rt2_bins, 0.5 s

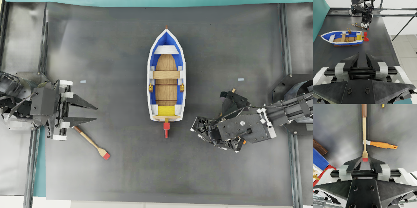R -112 -166 18, -3 -3 -100, -44 -90 4, 18. L -63 189 177, -3 -85 -53, -100 3 0, 22. Camera -149 -8 816, 18 3 -98, 2 -100 -3

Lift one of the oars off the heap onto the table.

0 127 127 141 128 128 129 255 128 128 128 128 128 128 181
